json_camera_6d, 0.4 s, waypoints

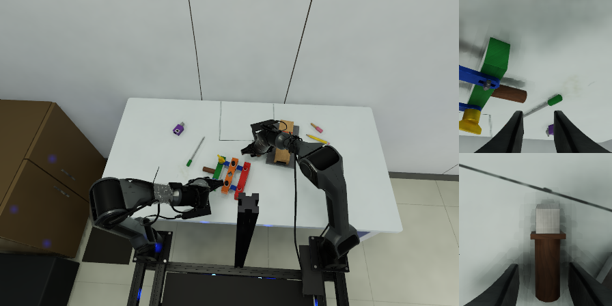R 121 -5 1148, -7 27 96, 96 -25 14, 41. L -109 112 990, -11 -8 99, -98 18 -9, 25. Camera 1016, -1 -49 -87
{"right": {"position": [0.121, -0.005, 1.148], "rotation": [-0.281, -0.929, 0.241, 0.958, -0.254, 0.137], "gripper": 0.041}, "left": {"position": [-0.109, 0.112, 0.990], "rotation": [0.167, 0.981, 0.099, -0.980, 0.176, -0.094], "gripper": 0.025}}

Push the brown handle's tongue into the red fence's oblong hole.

{"right": {"position": [0.123, -0.007, 1.156], "rotation": [-0.263, -0.935, 0.239, 0.963, -0.238, 0.130], "gripper": 0.042}, "left": {"position": [-0.109, 0.112, 0.990], "rotation": [0.168, 0.981, 0.098, -0.980, 0.177, -0.092], "gripper": 0.026}}
